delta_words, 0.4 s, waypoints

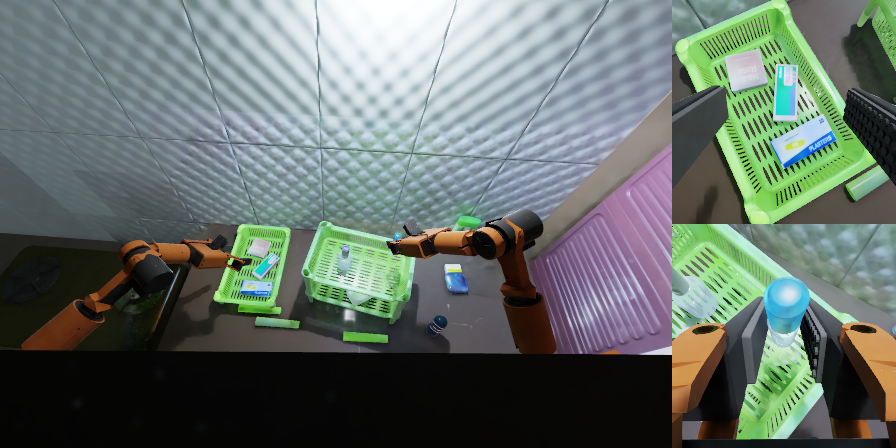R 161 657 414, -25 82 52, 90 0 44, 21. L -284 757 433, 31 83 46, 83 0 -56, 72. Base. Camera 944, 0 81 59, 100 0 0

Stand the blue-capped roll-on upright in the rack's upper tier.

R left 52 down 8 near 10 ccw 1 close 3 L left 1 open 1 B500500500
